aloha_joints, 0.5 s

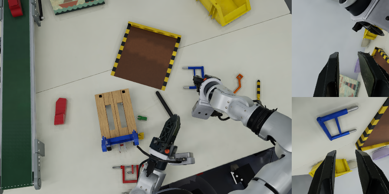R joints -62 -75 69 -1 -42 -7 39, 368 -234 76, 62 -6 -78, 43 86 28, 25. L joints -32 18 -71 -16 53 34 15, 264 -109 150, 71 -66 26, 1 -36 -93, 24. Camera 78 37 947, 32 -11 -94, -33 -94 0
[-0.566, 0.315, -1.245, -0.273, 0.919, 0.588, 0.264, 0.30, -1.079, -1.314, 1.209, -0.018, -0.741, -0.116, 0.682, 0.30]

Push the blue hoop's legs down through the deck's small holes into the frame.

[-0.569, 0.309, -1.249, -0.271, 0.913, 0.593, 0.266, 0.31, -1.130, -1.263, 1.283, 0.101, -0.888, -0.241, 0.676, 0.32]
